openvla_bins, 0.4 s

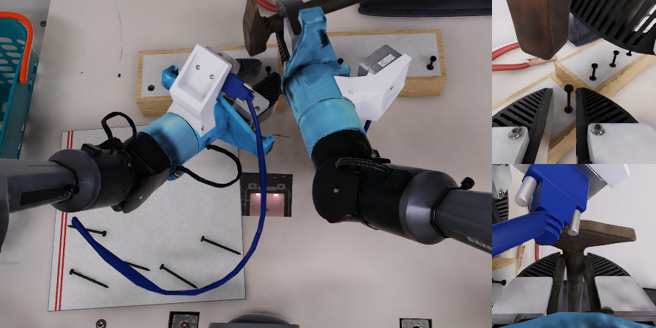R 46 -167 650, -22 -80 56, -5 -56 -83, 20. L 20 -113 731, 63 -52 57, 75 59 -29, 20. Camera 708, -7 -37 -93

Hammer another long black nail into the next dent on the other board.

128 127 127 127 129 128 0 98 145 110 125 129 127 76
